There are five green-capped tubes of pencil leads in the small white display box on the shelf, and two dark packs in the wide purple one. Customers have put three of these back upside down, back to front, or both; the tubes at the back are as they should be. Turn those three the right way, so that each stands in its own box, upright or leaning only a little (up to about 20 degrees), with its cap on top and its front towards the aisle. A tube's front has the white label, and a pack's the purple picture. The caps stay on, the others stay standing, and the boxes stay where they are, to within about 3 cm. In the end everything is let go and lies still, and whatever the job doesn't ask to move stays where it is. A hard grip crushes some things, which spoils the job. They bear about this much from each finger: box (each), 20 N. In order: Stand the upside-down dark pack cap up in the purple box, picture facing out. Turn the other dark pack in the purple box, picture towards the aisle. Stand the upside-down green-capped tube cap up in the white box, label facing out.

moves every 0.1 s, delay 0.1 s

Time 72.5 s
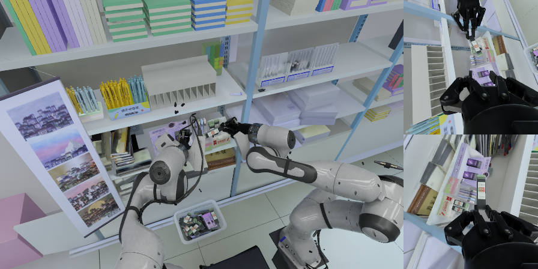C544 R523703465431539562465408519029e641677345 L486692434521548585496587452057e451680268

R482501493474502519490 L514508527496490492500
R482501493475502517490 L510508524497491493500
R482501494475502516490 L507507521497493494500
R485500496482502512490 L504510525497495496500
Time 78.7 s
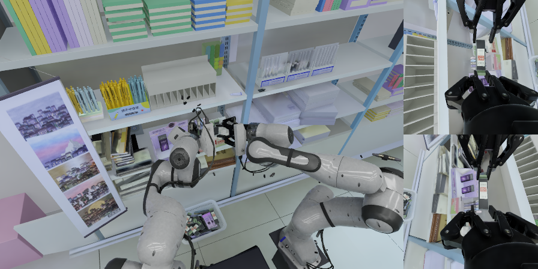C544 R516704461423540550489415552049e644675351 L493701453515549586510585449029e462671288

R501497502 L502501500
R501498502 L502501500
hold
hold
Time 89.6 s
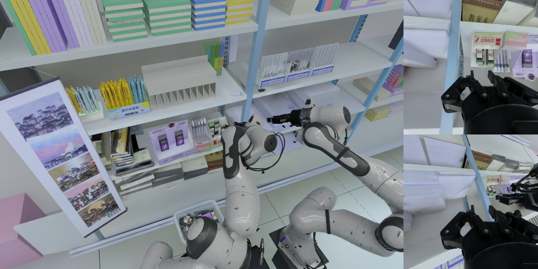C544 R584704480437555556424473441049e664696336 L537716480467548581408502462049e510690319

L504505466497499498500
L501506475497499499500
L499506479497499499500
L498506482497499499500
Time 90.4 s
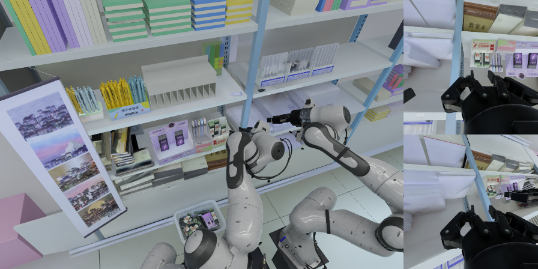C544 R584704480437555556424473441049e664696336 L540714469468549581408502462049e509689310

L499506484
L498506486
L497506489
L496506491
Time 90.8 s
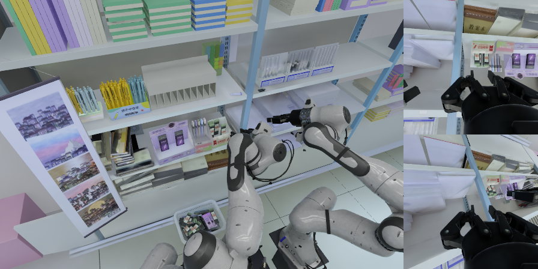C544 R584704480437555556424473441049e664696336 L541714467468549581408502462049e509689308

L496507493
L496507493
L497506494
L499504495
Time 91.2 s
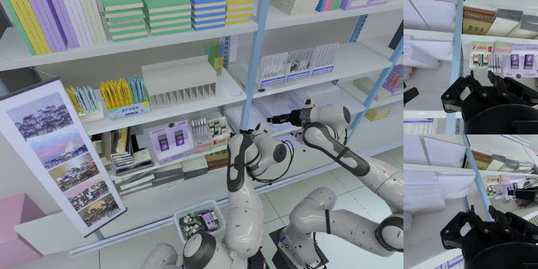C544 R584704480437555556424473441049e664696336 L541714465467550580408502461049e508689307

L500502497
hold
hold
hold
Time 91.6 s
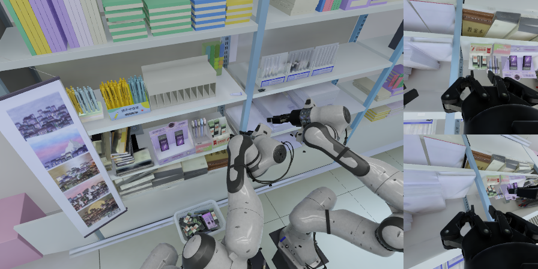C544 R584704480437555556424473441049e664696336 L540715464467550580408502461049e508688306

hold
hold
hold
hold
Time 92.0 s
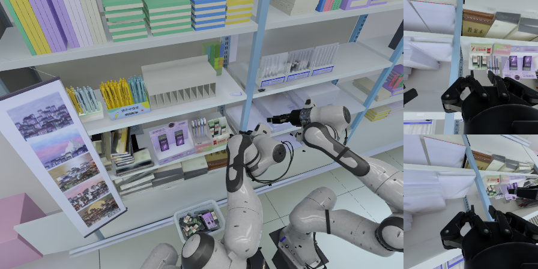C544 R584704480437555556424473441049e664696336 L540715464467551580408502461049e508688306

hold
hold
hold
hold
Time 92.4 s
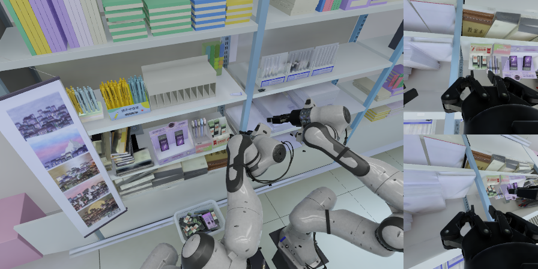C544 R584704480437555556424473441049e664696336 L540715464467551580408502461049e508688306

hold
hold
hold
hold
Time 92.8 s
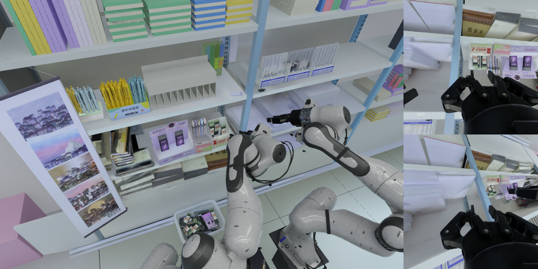C544 R584704480437555556424473441049e664696336 L540715464467551580408502461049e508688306

hold
hold
hold
hold
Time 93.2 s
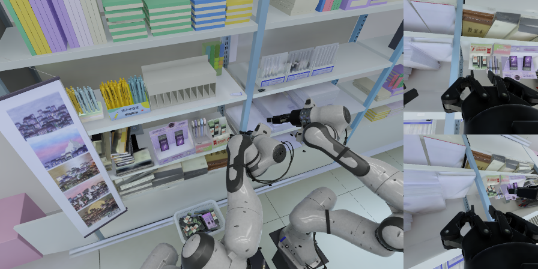C544 R584704480437555556424473441049e664696336 L540715464467551580408502461049e508688306

done
